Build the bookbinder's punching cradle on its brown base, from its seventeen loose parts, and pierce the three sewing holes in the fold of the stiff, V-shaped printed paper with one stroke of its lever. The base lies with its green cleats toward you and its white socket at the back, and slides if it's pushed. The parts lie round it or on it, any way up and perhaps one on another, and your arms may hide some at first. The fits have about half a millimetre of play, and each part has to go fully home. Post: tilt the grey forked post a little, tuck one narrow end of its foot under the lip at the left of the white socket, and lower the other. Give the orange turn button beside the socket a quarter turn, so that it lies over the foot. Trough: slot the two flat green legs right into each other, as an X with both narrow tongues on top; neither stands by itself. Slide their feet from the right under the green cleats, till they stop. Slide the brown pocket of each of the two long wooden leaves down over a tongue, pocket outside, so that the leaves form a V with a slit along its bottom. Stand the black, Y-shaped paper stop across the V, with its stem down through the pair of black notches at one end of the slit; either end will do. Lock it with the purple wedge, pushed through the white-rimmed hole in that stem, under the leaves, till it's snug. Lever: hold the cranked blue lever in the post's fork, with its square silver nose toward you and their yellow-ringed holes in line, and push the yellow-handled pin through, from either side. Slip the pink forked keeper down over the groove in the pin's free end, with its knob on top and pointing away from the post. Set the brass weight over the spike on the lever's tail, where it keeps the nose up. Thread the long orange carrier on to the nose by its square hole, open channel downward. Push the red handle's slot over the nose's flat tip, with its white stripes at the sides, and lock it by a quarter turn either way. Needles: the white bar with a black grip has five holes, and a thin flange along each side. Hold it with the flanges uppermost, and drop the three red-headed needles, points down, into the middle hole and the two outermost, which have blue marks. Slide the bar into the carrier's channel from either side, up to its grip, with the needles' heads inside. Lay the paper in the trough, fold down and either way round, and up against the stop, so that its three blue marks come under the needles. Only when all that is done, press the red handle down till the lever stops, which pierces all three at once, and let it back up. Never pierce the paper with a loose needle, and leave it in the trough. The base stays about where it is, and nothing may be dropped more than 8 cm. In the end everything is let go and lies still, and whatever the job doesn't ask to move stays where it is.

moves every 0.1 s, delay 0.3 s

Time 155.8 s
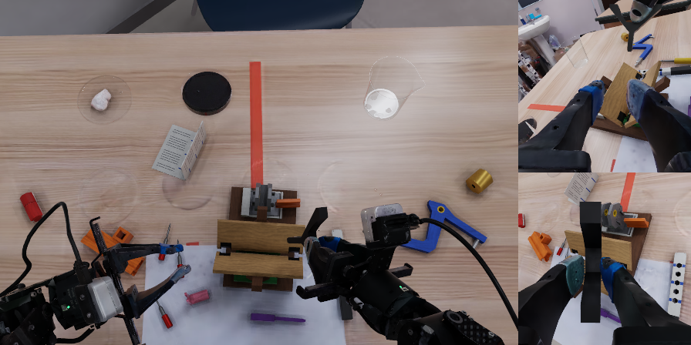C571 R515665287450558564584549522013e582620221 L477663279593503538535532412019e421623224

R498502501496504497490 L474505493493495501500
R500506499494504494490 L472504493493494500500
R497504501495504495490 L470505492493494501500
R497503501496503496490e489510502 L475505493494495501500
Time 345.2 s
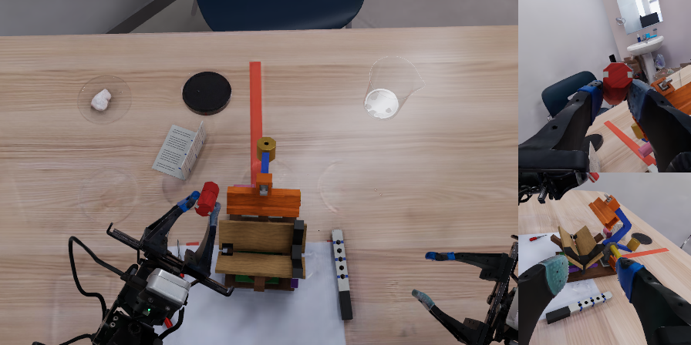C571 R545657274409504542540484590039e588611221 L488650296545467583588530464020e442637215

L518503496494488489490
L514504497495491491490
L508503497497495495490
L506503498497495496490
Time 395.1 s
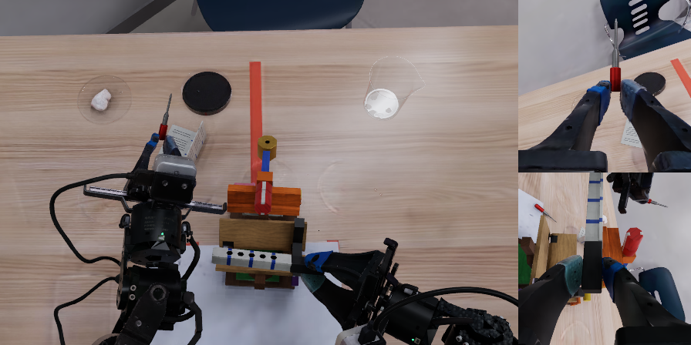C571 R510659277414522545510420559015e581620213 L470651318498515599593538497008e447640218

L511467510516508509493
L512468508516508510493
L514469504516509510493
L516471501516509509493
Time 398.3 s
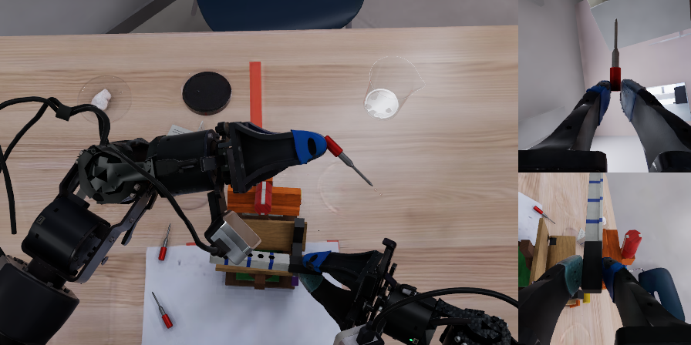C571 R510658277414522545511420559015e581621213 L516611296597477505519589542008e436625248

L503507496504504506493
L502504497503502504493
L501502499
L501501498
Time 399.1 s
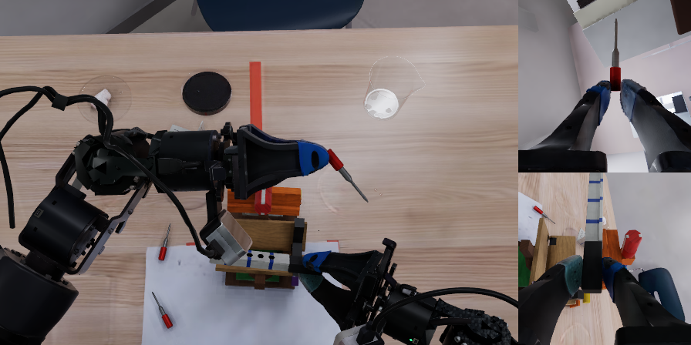C571 R510658277414522545511420559014e581621213 L516614294599487499512587548008e436624250

L501508496504504506493
L502514492508507512493
L500516493510508514493
L498515495511508515493
L495517497510507516493
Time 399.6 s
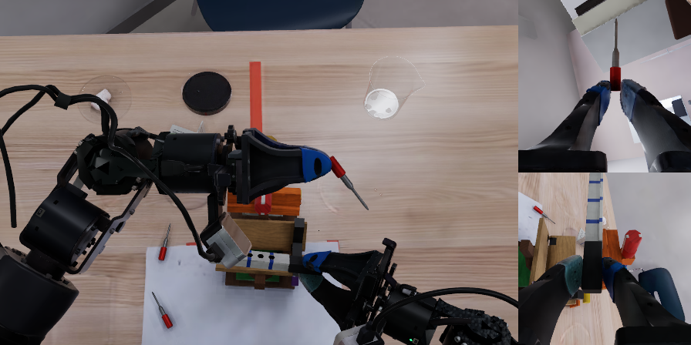C571 R510658277414522545511420559014e581621213 L517617293600493495509586550008e436623250

L494516498509507516493
L492517500509506516493
L490517502509506517493
L487517503508506517493
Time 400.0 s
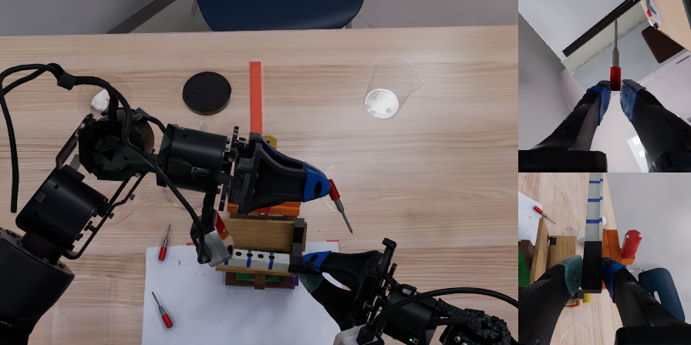C571 R510658277414522545511420559014e581621213 L516624290597515484498580560008e436620254

L486517505508506517493
L486517505509505517493
L487516504508505517493
L492508503505504510493e495481509
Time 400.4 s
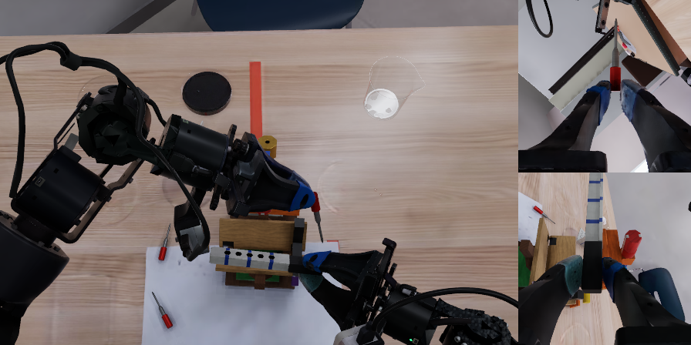C571 R510658277414522545511420559014e581621213 L512631289589540478486571569008e435615257

L494507503504503508493e495480508
L490509505505503510493
L490508505505502509493
L494505503504502506493
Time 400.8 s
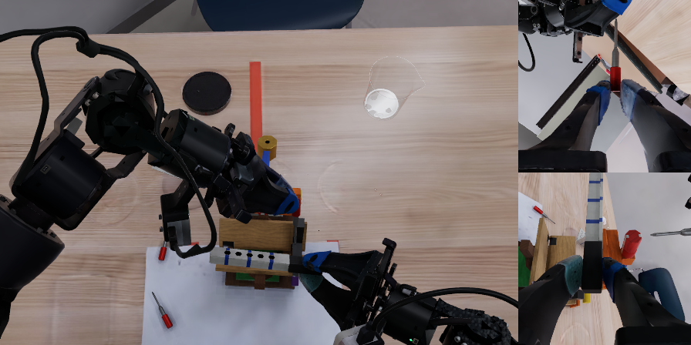C571 R510658277414522545511420559014e581621213 L508638290577559475478561576008e435610260

L496505499502501503493e497492502
L497506498501501502493e496493501
L497505498
L498504498
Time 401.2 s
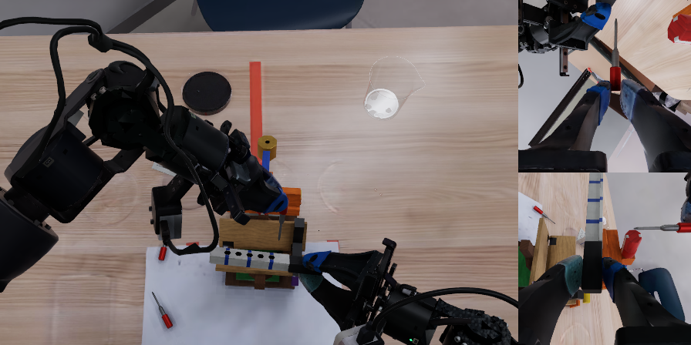C571 R510658277414522545511420559014e581621213 L505641291571567477474555579008e434607261

L498505496
L498504497
L499503498
hold
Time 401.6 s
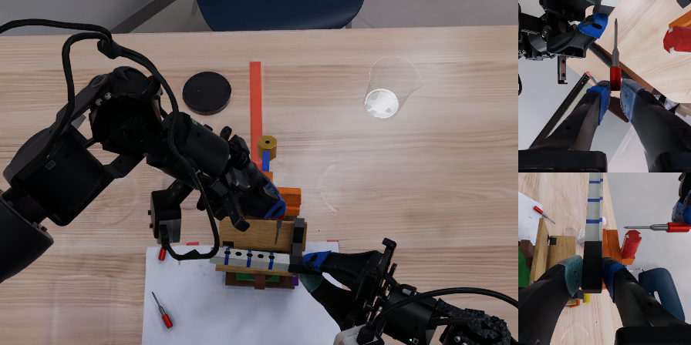C571 R510658277414522545511420559014e581621213 L505642290570568477474554580008e433606262

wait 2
L499502498
L499504496
L499507494
L498509493
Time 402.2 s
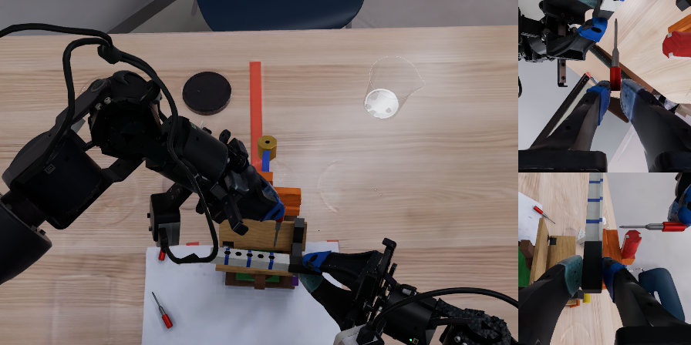C571 R510658277414522545511420559014e581621213 L505643290570568478474554580008e433606261

L498510492499501500493
L498511492498501499493
L498511492
L497510493
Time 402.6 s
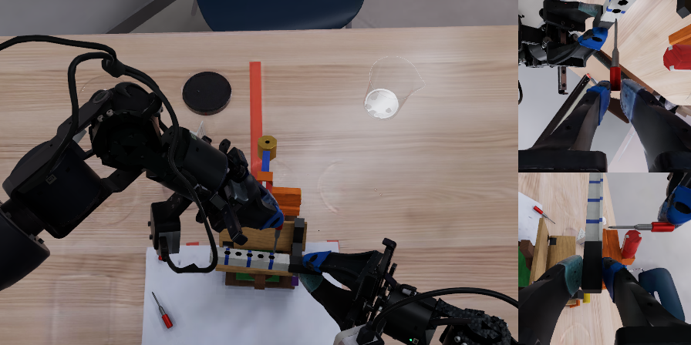C571 R510658277414522545511420559014e581621213 L504645288570568477474554580008e432607260

L498508493
L499505496
L499505496
L499505496
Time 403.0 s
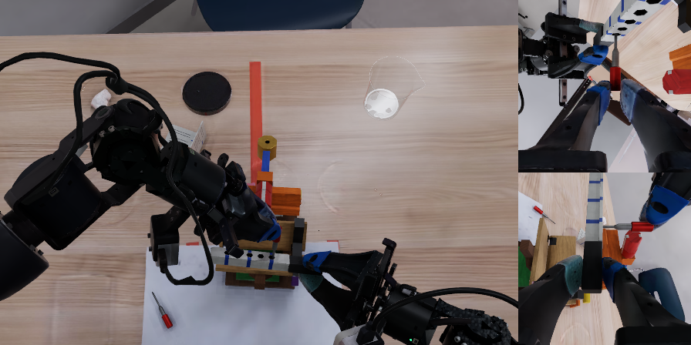C571 R510658277414522545511420559014e581621213 L504649285570567476475555580008e431609258

L498506495
L498506495e500508495
L499504496e501507496
L501501497
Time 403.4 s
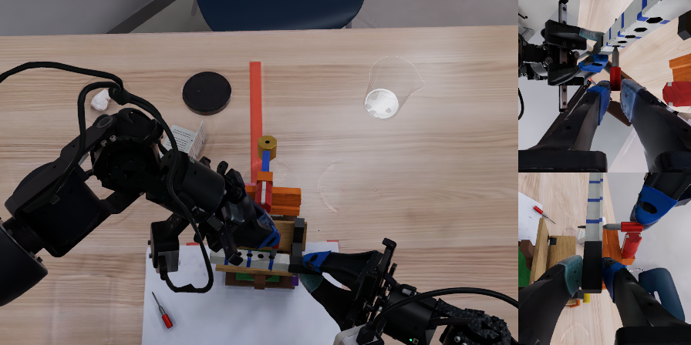C571 R510658277414522545511420559014e581621213 L504651284570567476475555580008e430610257

hold
hold
hold
L501499500499501499514
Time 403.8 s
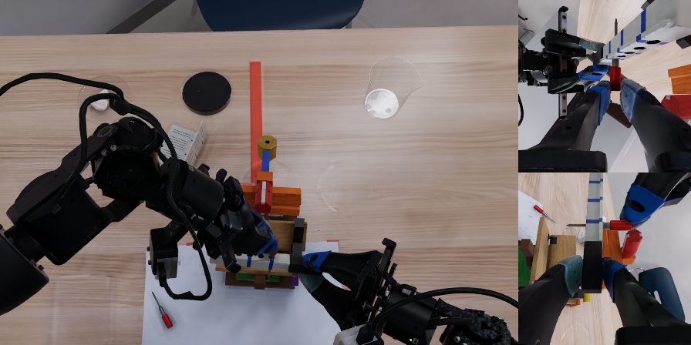C571 R510658277414522545511420559014e581621213 L503653282570567476475555580008e430612256

L501499500499501499509
L500500501500500500506
L500500501
hold
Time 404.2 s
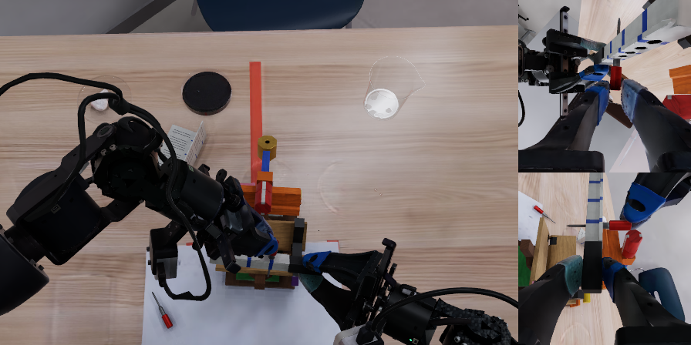C571 R510658277414522545511420559014e581621213 L503653282570567475476555580014e430612256

hold
hold
hold
hold
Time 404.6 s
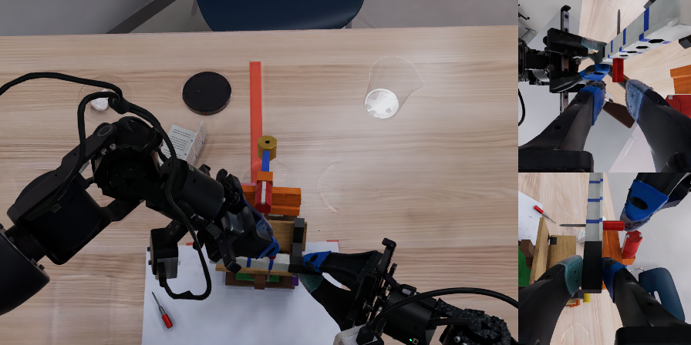C571 R510658277414522545511420559014e581621213 L503653282570567475475555579017e430611256

hold
L491491504
L482481508501500499500
L486475510499496493500
L494475508495493488500
L501479503492492485500
L504482501491492485500
L505484499490492485500
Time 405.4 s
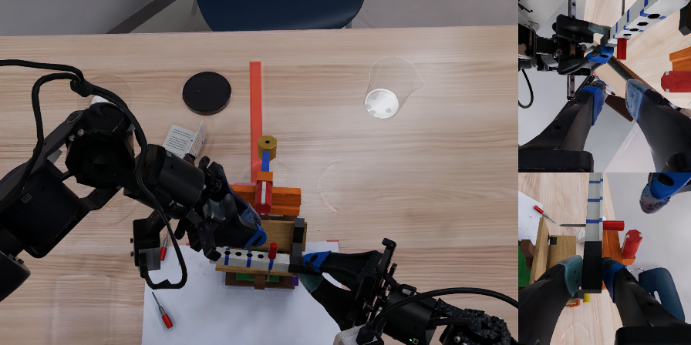C571 R510658277414522545511420559014e581621213 L500645284575562475477559578017e428610255

L506483499490492485500
L504483500490492485500
L503484500490492485500
L501484502490491485500
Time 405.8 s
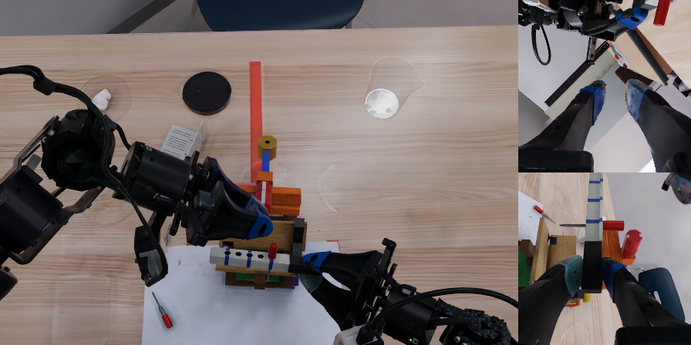C571 R510658277414522545511420559014e581621213 L503636285590538479485573567017e425611252

L500485503489491486500e499514486
L498485506489491486500e500515486
L498485506488491485500
L497488507488491487500
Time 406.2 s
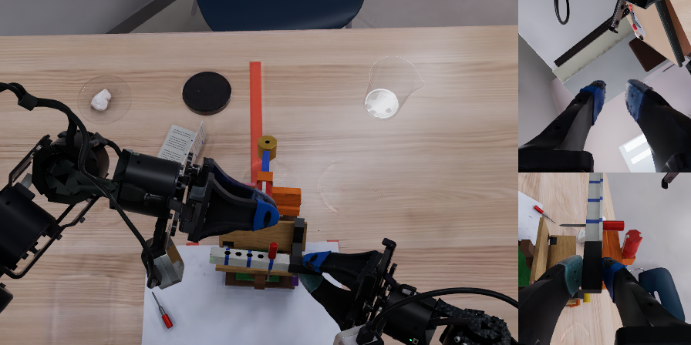C571 R510658277414522545511420559014e581621213 L504628286598516487494582556017e424614248

L496488510488490488500
L493488511488490488500
L492489512488490488500
L490491513487490488500e501511486
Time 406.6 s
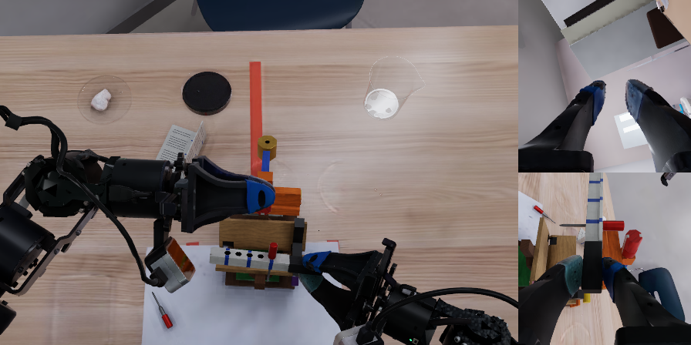C571 R510658277414522545511420559014e581621213 L504623289600497497504589545017e424618244

L490492513487490488500e502512486
L489494513487489488500
L490496513487490488500
L487498514487490489500
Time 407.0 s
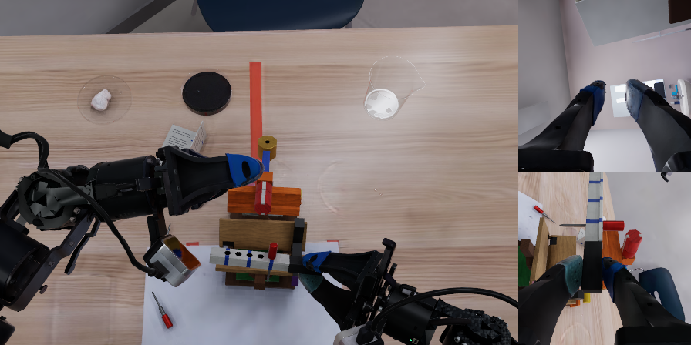C571 R510658277414522545511420559014e581621213 L500617294597480513515594532017e424620241

L486500515486489490500
L485502515486489490505
L484504515486490490505
L483506516486490491500
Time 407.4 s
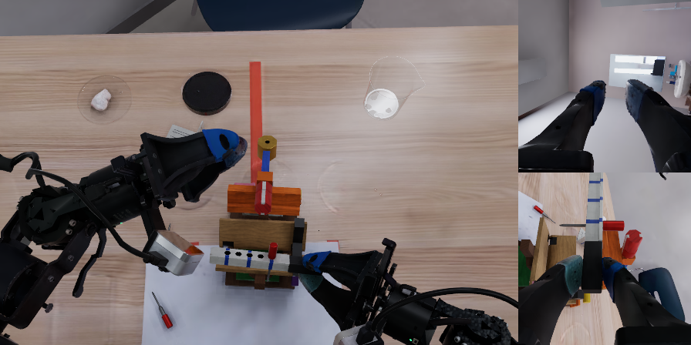C571 R510658277414522545511420559014e581621213 L495615301588467534529594517017e424623236

L483506516486489491500
L483508514486489491500
L483510513486490491500
L483514512485490492500
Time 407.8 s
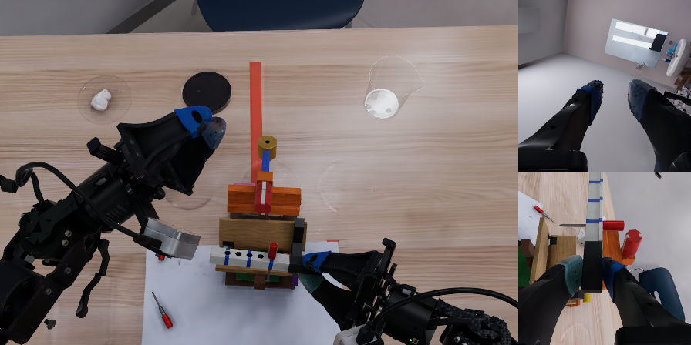C571 R510658277414522545511420559014e581621213 L489615307576463553540591505021e424625233

L483515511485490492500e503506487
L483518509484490492500e503507487
L482520508484490491500
L484523506484491492500
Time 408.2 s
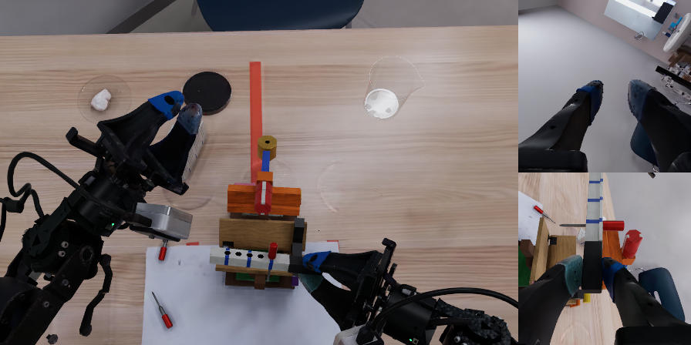C571 R510658277414522545511420559014e581621213 L483619312564466569550587496021e424626230

L484523507484491492500
L484524506484491493500
L484524505484490493500
L485525503484490493500
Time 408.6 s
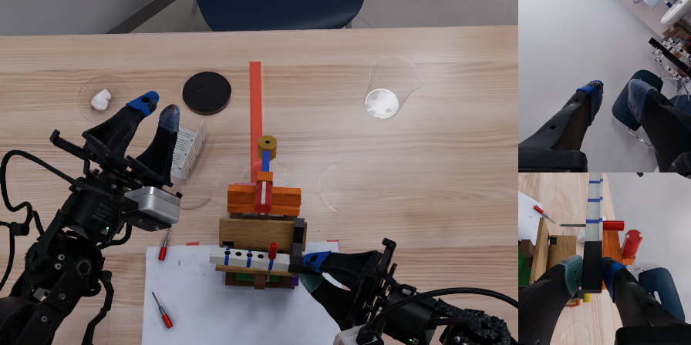C571 R510658277414522545511420559014e581621213 L475626316550475583561578487021e425628226

L487526501484491493500
L488528497483492493500
L489528495483492493500
L490530492483492493500
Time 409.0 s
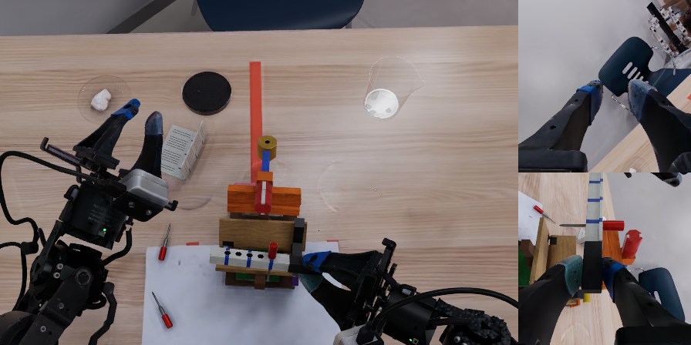C571 R510658277414522545511420559014e581621213 L468636318534493594572567480021e426629223

L491532490483492494500
L493531489484493494500
L495526490487494495500
L497520492489495496500
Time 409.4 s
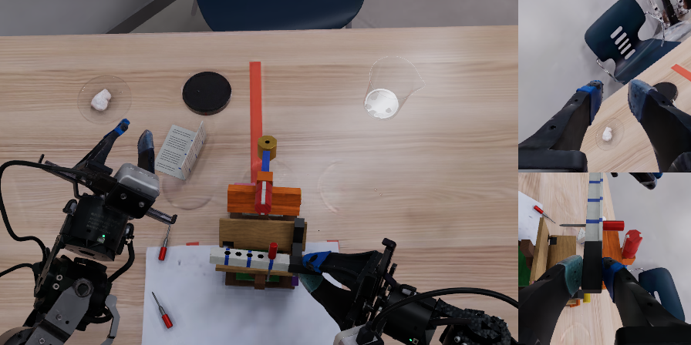C571 R510658277414522545511420559014e581621213 L464646317523510597579556475021e426629220

L499512495494497497500
L499508496495498497500
L498510495494498497500
L497510495495498498500
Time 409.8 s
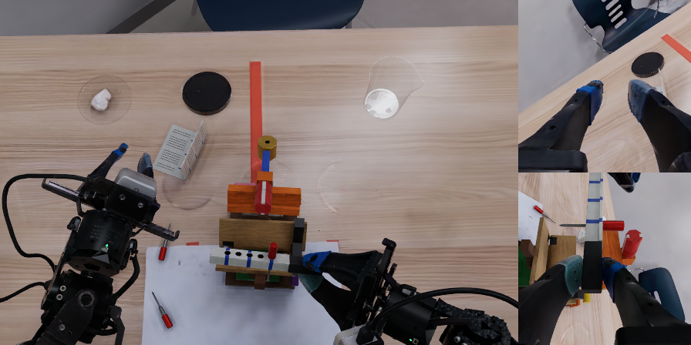C571 R510658277414522545511420559014e581621213 L462655314517525595584546473021e427630218

L498509496495498498500e504503495
L498509496495498498500e505503496
L499508496496498498500
L500509496496498499500
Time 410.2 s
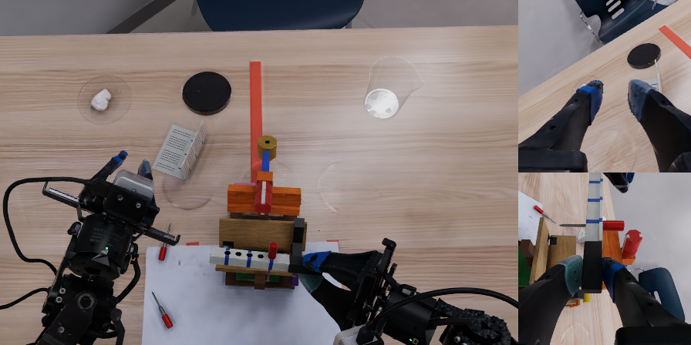C571 R510658277414522545511420559014e581621213 L461659312515531594587541473021e428630217

L499507497496498499500
L500504498
L500502499
hold
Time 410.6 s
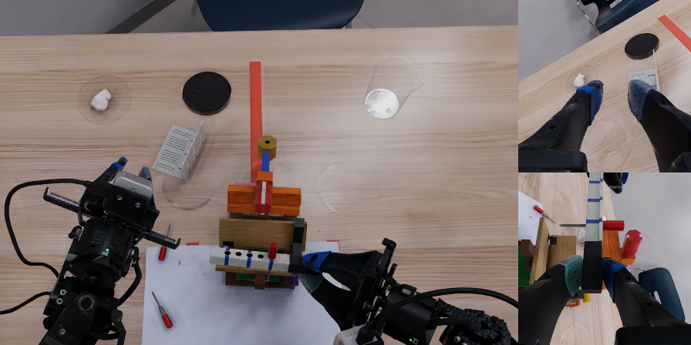C571 R510658277414522545511420559014e581621213 L460662311513535593588539473021e429631216

hold
L498512492493497497500
L496524485486493495500
L498529478483493494500
L502528475482494494500
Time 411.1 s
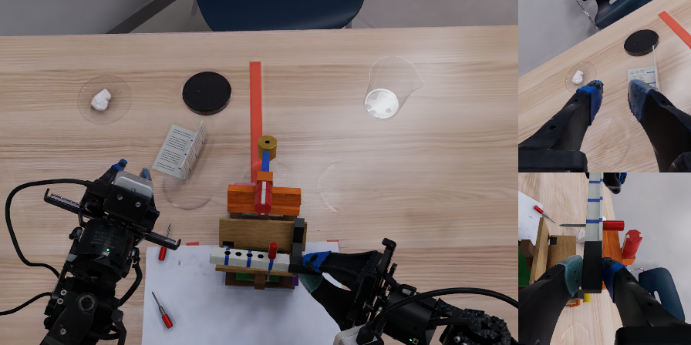C571 R510658277414522545511420559014e581621213 L460663311512537592589538473021e429631216

L503527472482494494500
L504526471483494494500
L503516481490496496500
L503516481489496496500
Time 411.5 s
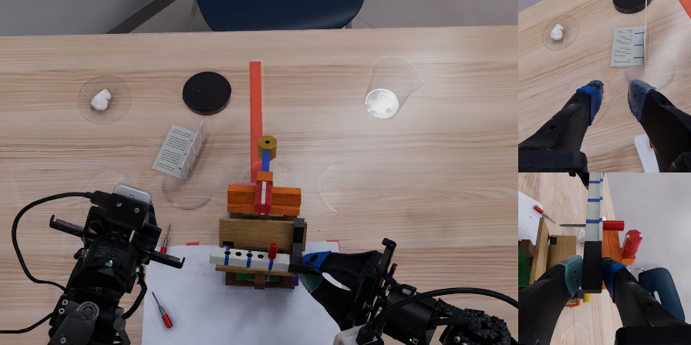C571 R510658277414522545511420559014e581621213 L459675301507559580594522475021e430632213

L503520477486495495500
L503516482489497497500
L502514485491497498500
L502514485491497497500
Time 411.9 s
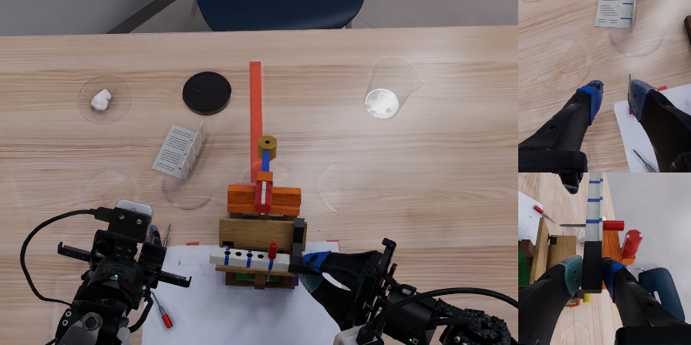C571 R510658277414522545511420559014e581621213 L460681294507570571597513478021e431632211

L502515484491497497500
L500513486492497498500
L500509491494498499500
L501508495496499499500
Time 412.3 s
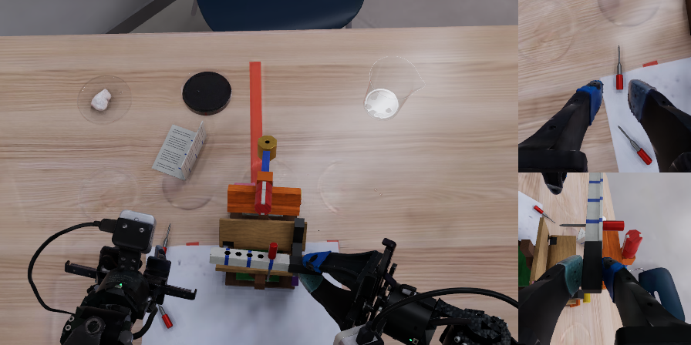C571 R510658277414522545511420559014e581621213 L462686288507579561598506480021e432633210

L502509498497499499500
L502509498497499499500
L503508499
L503508499498500499500
